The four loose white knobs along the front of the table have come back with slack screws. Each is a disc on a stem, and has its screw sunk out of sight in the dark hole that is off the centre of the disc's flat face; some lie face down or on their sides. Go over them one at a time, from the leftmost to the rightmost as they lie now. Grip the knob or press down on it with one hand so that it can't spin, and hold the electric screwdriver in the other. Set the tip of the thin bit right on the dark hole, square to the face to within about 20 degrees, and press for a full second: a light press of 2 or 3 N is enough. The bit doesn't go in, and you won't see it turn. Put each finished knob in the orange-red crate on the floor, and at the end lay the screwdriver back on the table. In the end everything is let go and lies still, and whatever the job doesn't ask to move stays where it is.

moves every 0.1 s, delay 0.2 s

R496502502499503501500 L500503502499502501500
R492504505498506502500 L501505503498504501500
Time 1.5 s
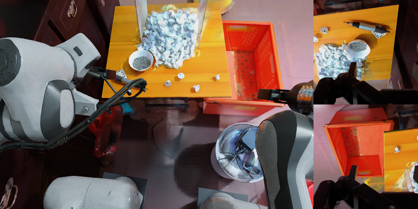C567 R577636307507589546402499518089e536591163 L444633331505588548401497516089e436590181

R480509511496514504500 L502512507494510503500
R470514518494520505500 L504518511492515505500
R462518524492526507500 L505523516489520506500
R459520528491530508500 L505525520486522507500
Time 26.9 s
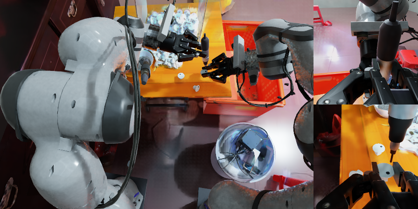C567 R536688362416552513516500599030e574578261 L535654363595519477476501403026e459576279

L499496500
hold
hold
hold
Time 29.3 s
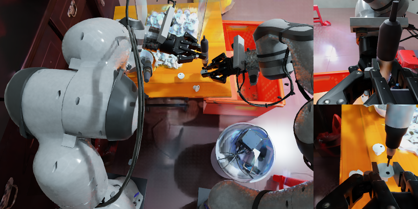C567 R536688362416552513516500599030e574578261 L535658363595518476475500403026e460577281

L500502501
hold
hold
L500498501
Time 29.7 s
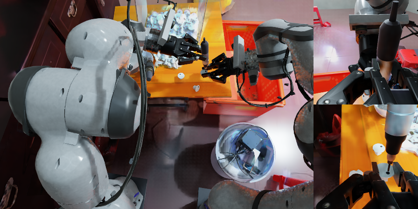C567 R536689362416552513516500599030e574578262 L536659362595518476475501403026e461577282

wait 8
L500505499
L500508498
L501511498
L501513497
L500514497
L500511498
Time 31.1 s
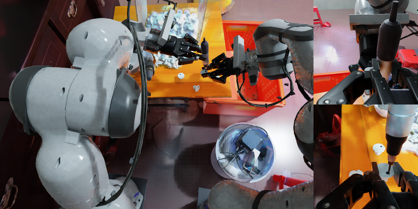C567 R536689362416552513516500599030e574578262 L536660362595518476475501403026e461578282

L500510498
L500509498
L500509498
L500509498
L500509498
L499509498
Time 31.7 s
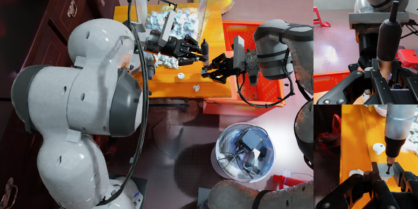C567 R537689362416552513516500599030e575579262 L536661362595517476475502403026e461578283

L499509498
R499498500 L499508499
R499498500 L500508499
R499498500 L500508499
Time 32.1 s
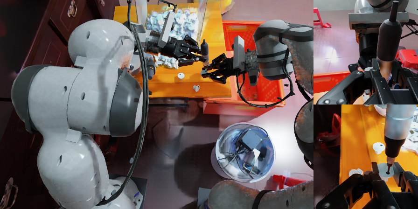C567 R537689362416552514516500599030e575579262 L536661362596517476475502403026e461578283

R499498500 L500508499
R499498500 L500508499
R499498500 L500508499
R499501500 L499505499
R500504500 L499503499
R500504500 L499503499
R500503501 L499502499
R500503501 L499502499
R500503501 L499502499
R500503501 L499502499
R500503501 L499502499
R500503501 L499502500
R501503501
R501502501
R501501501
R501501502
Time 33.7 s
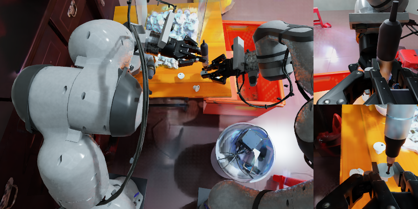C567 R536690361416552513516500599030e575579262 L536662362596517476475502403026e461578283

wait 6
R502499501
R502499501
R502499501
R502499501
R502499501
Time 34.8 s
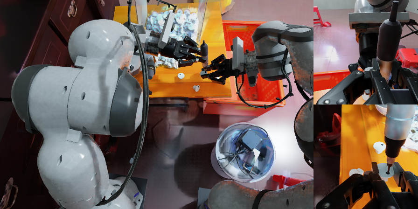C567 R536690361416552513516500599030e575579262 L536662362595518476475502403026e461578283

R502499501
R502500501
hold
hold
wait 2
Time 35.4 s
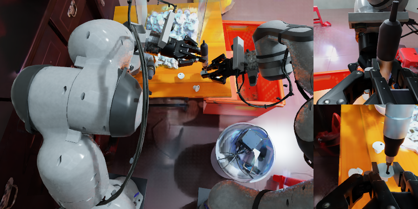C567 R537690362416552514516500599030e575579262 L536662362595518476475502403026e461578282

L499492499
L497484499
L491469501
R500501498 L486454502499499500490
R502504496 L471457508499499501490
R504506494 L457464511499498502490
R515508494497501499490 L445482514499498502490
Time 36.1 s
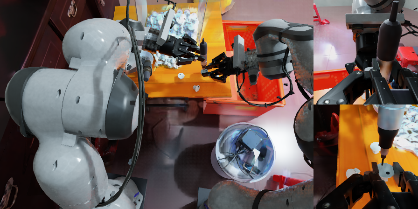C567 R537689363416553514516499599030e575579262 L533657362594521475474501403026e459576281

R524510493496503497490 L439496515499499502490
R539509495491507491490 L447501513499500501490
R549507496486511486490 L458501512
R558502499482515480490 L474498510500502498490
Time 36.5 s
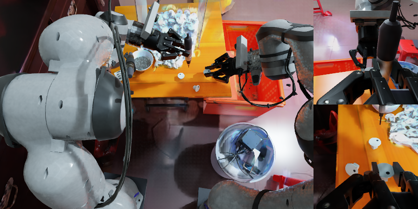C567 R543691363418555515519501598030e575579262 L515657366593528478477500403026e454575279

R563499502480519476490 L485496508500502497490
R564496503480520473490 L493494505501503497490
R564496503479521472490 L496492504501503496490
R564497503479521473490 L497489503501503496490
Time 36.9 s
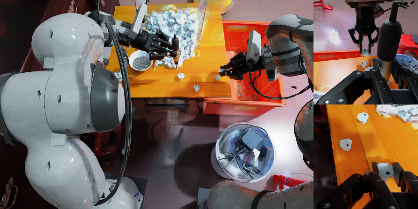C567 R562691364433572515535513593030e573577260 L508660368593530478478498402026e453576281

R565499504480522474490 L497488503501502495490
R562512508483522477490 L497488503501502495490
R559524513485522480490 L497488502501502495490
R550548521490522485490 L498488502501502495490
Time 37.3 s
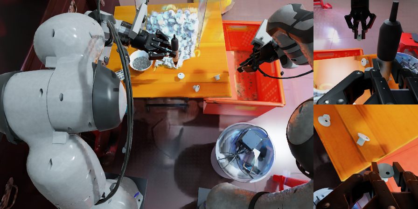C567 R582688365458590510558519579030e570576260 L508660368592531478477498403026e453576282

R544568529493521489490 L498488502501502495490
R539585534496520492490 L498488502501502495490
R538593537498520494490 L498488502501502495490
R537595538499520495490 L498488502501502495490
